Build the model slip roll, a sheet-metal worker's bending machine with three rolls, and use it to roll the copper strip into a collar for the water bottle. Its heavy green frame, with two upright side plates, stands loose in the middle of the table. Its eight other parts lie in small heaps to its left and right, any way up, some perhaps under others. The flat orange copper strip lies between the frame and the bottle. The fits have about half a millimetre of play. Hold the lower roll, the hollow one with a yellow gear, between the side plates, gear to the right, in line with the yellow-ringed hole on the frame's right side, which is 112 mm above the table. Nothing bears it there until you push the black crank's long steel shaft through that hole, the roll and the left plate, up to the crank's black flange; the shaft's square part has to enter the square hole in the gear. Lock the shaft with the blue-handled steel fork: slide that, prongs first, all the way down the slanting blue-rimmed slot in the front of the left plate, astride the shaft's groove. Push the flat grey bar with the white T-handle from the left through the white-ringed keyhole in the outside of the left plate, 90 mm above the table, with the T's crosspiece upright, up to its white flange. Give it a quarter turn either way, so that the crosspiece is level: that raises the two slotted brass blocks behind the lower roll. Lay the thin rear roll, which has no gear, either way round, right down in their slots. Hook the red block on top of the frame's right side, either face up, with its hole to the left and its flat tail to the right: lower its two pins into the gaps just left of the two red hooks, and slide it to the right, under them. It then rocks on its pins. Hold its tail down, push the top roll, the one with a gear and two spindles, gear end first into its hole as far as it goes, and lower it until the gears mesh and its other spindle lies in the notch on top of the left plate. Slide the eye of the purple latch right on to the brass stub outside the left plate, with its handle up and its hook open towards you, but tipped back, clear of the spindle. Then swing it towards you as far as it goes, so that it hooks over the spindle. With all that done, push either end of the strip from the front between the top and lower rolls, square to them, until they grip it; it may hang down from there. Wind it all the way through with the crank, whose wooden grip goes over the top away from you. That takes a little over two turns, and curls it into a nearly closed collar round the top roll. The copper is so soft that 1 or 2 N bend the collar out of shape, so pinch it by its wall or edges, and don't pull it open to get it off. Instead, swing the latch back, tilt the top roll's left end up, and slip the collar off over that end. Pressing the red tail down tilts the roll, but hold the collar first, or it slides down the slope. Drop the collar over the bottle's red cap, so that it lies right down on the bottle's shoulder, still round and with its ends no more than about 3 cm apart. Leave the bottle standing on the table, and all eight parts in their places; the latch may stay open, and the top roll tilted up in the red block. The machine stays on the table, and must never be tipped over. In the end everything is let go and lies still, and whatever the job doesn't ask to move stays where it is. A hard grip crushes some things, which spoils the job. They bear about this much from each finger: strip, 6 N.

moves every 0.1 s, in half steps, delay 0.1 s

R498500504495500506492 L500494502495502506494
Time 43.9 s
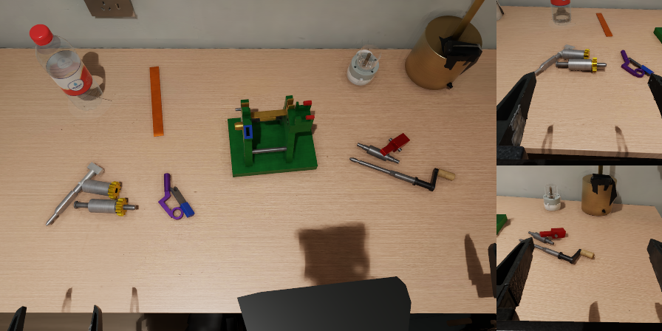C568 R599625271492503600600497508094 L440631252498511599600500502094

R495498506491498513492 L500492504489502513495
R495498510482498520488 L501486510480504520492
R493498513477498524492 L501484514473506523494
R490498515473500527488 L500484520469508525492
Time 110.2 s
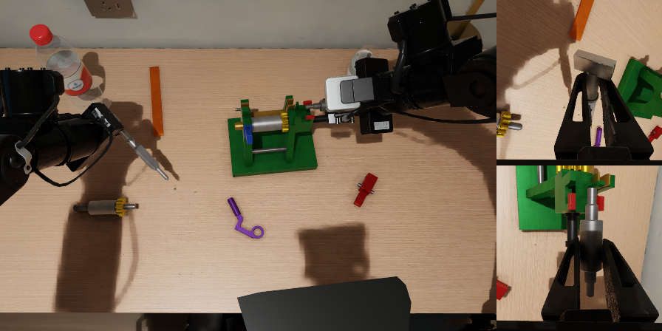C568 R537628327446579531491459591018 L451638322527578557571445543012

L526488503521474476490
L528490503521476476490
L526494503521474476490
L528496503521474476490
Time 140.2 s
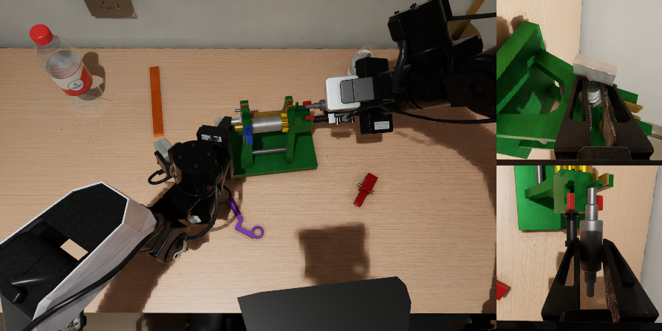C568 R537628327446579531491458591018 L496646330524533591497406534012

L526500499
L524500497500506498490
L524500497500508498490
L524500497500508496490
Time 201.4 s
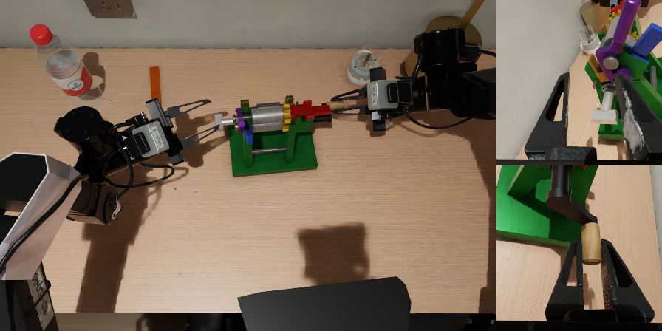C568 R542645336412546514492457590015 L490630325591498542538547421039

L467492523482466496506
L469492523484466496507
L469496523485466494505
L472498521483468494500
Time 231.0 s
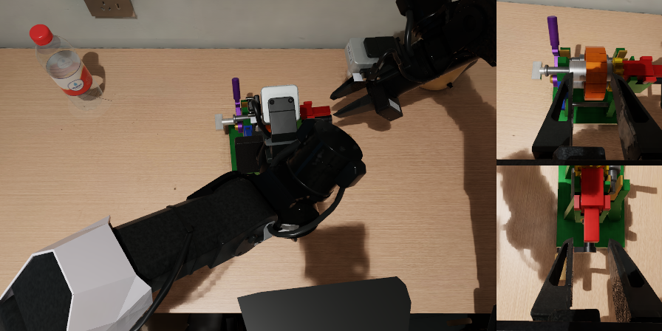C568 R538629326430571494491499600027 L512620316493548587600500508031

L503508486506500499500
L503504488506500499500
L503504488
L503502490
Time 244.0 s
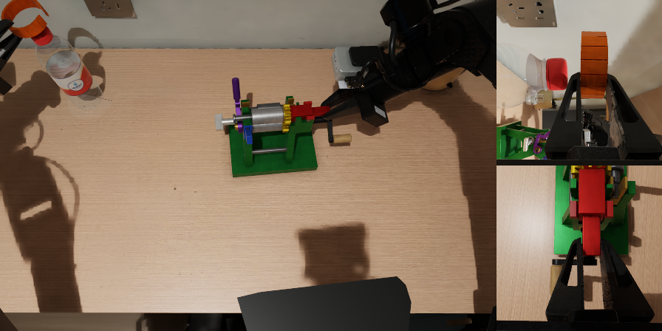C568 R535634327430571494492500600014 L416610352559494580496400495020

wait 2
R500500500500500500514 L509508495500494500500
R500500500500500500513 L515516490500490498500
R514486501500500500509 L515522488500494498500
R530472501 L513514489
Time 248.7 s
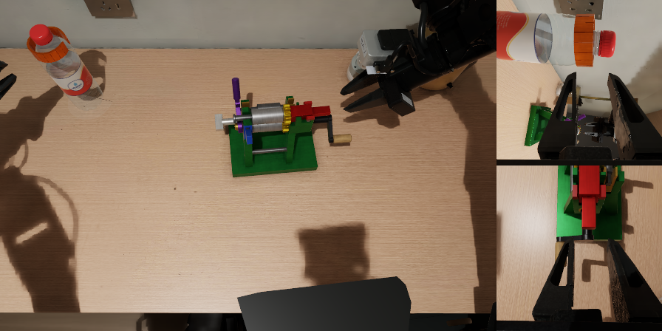C568 R542626327430571495491499600026 L410621340555515582508401513026

hold
hold
hold
hold
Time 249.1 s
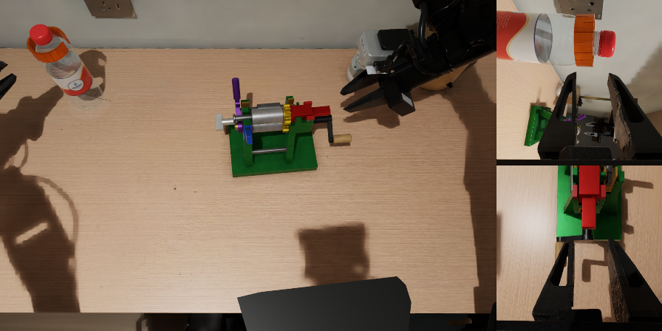C568 R542626327430571495491499600026 L410621340555515582508401513026

hold
hold
hold
hold
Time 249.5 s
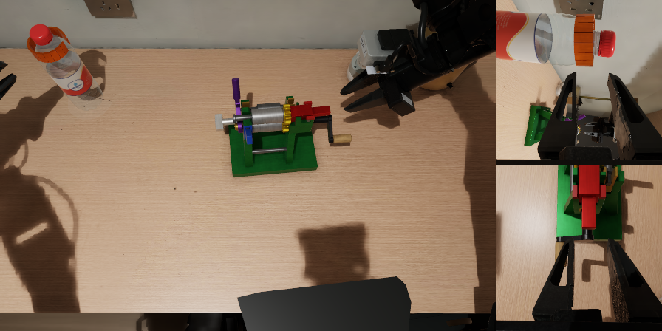C568 R542626327430571495491499600026 L410621340555515582508401513026

hold
hold
hold
hold
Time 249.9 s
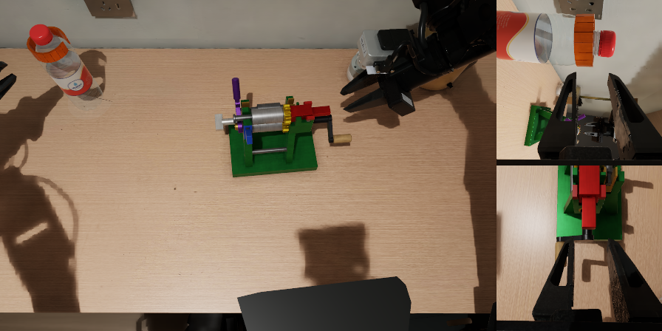C568 R542626327430571495491499600026 L410621340555515582508401513026

done
